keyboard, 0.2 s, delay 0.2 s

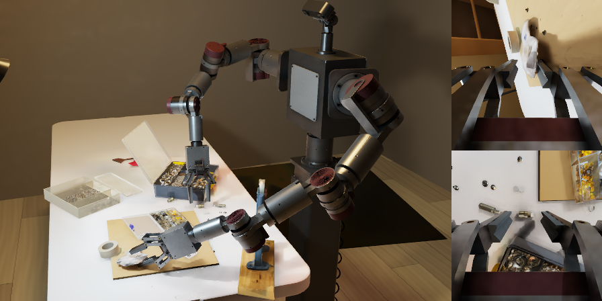R -96 839 1771, 4 98 -21, -98 0 -22, 52. L -257 830 1362, -83 50 27, 47 87 -16, 33. Camera 870, 0 34 94, 100 0 0

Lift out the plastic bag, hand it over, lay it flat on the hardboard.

R> d1 f1 x42 L> d14 r11 s4 z2
